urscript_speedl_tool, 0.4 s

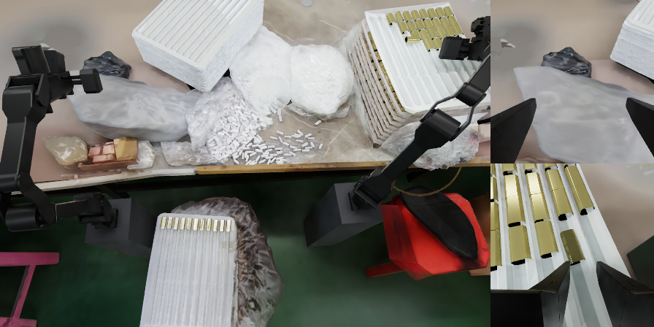R 671 731 676, 14 73 67, 99 -5 -15, 25. L -493 701 556, -6 65 76, 100 1 8, 86. Camera 989, -1 92 38, 100 1 0

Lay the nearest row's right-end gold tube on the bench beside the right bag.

speedl(in_tool([0.034, -0.013, -0.009, -0.02, 0.04, -0.04]), a=5) # right
rq_move(180) # right
speedl(in_tool([0.000, 0.000, 0.000, 0.00, 0.00, 0.00]), a=5) # left
rq_move(0) # left
